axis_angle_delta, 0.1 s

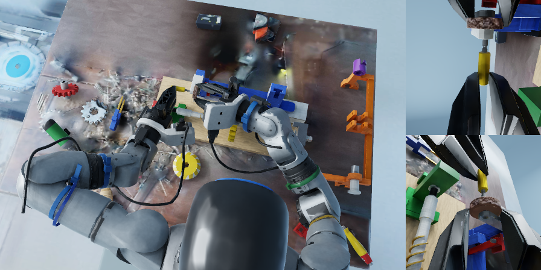R 323 108 133, 34 89 -29, 70 -4 71, 28. L 315 164 134, 96 -23 -16, -16 -2 -99, 9. Camera -1 41 859, 31 6 -95, 19 -98 0

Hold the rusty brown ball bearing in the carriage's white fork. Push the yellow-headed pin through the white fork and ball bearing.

right position: 0.0 0.0 0.0; rotation: 0.43 -0.89 -0.14 0.1; gripper: 1.5
left position: 0.0 -0.5 0.0; rotation: -0.93 0.35 0.12 0.2; gripper: 0.0
